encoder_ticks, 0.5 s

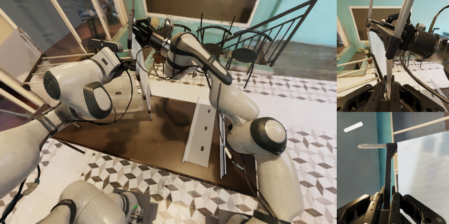R joints 1 79 106 -63 10 173 2, 691 300 644, 28 90 33, -3 35 -94, 20. L joints -20 -35 16 -147 -14 177 24, 565 282 547, 89 -19 -42, -22 -98 0, 14. Camera 68 6 912, 54 15 -83, 16 -98 -7
2058,2951,3249,1327,2159,4019,2074,20,1816,1649,2229,380,1887,4061,2321,14

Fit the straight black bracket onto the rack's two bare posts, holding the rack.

2064,2791,3040,1386,2152,3941,2222,0,1816,1649,2228,380,1887,4061,2321,0
